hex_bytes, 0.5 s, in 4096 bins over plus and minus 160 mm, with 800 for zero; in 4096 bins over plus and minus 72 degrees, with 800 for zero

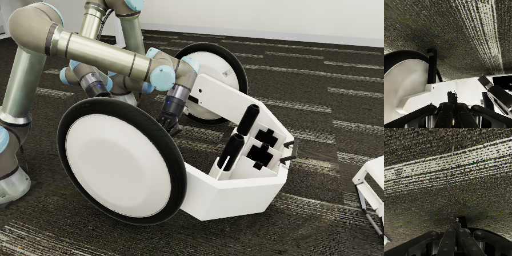R -115 559 881, -35 80 -49, 84 4 -54, 0. L -266 489 911, 56 48 -67, 75 6 66, 0. Camera 707, 0 49 87, 100 0 0

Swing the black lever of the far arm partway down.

BAC7815657C0B4C742FFF7B7C6E51A5C28E8685FFF
